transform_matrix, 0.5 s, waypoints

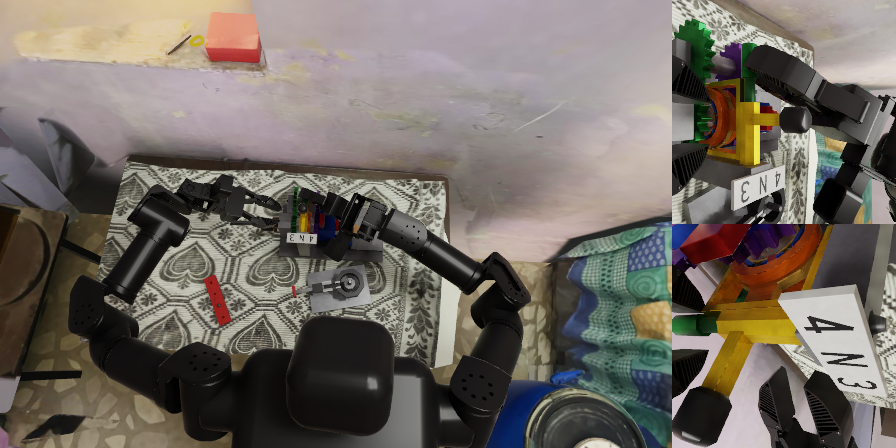R 507 111 157, 45 73 -51, -2 58 81, 29. L 444 190 158, -1 -88 -47, -100 1 1, 32. Camera 68 15 1243, 32 1 -95, 6 -100 1
right matrix: -0.892 -0.019 0.452 0.507 0.359 0.579 0.732 0.111 -0.276 0.815 -0.510 0.157; gripper: 0.029
left matrix: 0.006 -1.000 -0.010 0.444 -0.470 0.006 -0.883 0.190 0.883 0.010 -0.470 0.158; gripper: 0.032

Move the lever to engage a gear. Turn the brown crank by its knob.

right matrix: -0.879 -0.052 0.474 0.491 0.344 0.619 0.706 0.083 -0.330 0.783 -0.526 0.206; gripper: 0.036
left matrix: 0.007 -1.000 0.004 0.440 -0.845 -0.009 -0.534 0.243 0.534 0.000 -0.845 0.111; gripper: 0.044
